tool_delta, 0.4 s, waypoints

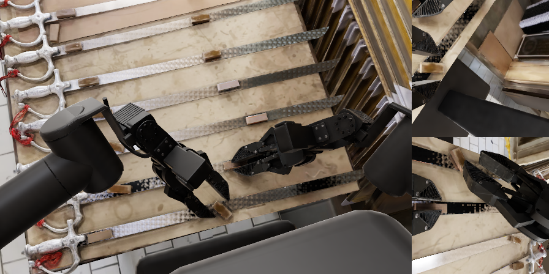R 70 779 145, -72 68 -15, -22 -1 98, 15. L 20 756 56, 54 70 -47, -65 -1 -76, 39. Camera 802, 0 97 25, 100 0 0

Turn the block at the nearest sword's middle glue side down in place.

R501501501501500499526 L490499517498500503501
